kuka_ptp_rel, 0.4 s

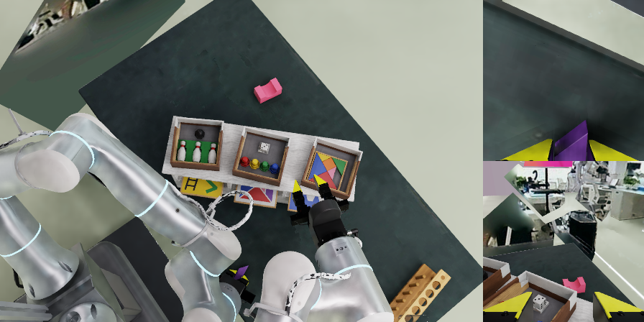R joints 38 -21 -20 104 32 55 -81, 666 -160 330, 31 89 -34, 94 -33 0, 40. L joints -43 -83 0 76 65 23 69, 419 -220 20, 37 17 -91, -42 91 0, 19. Camera 362 -313 1533, 17 23 -96, 81 -59 0

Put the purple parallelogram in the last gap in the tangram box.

R: GRIP(40.3)
L: PTP_REL {A1 0.50, A2 5.06, A3 -1.27, A4 1.37, A5 -2.88, A6 -1.61, A7 2.45}
L: GRIP(0.0)
